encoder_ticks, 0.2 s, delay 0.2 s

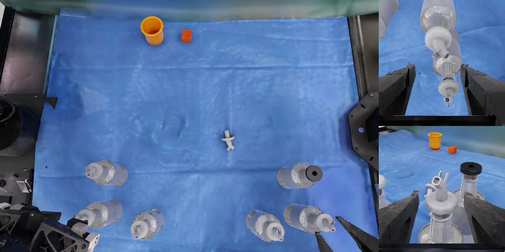R joints 71 28 19 -59 113 143, -208 -232 165, 83 56 0, 56 -83 0, 42. L joints -43 -8 14 7 86 62, -194 220 220, 13 -3 -99, 28 96 1, 42. Camera -142 5 680, 24 4 -97, 1 -100 -4
2855,2365,2269,1381,3331,3675,42,1559,1960,2204,2122,3031,2756,42

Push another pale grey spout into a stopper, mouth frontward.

2855,2365,2269,1381,3331,3675,43,1617,1938,2240,2048,2976,2804,43
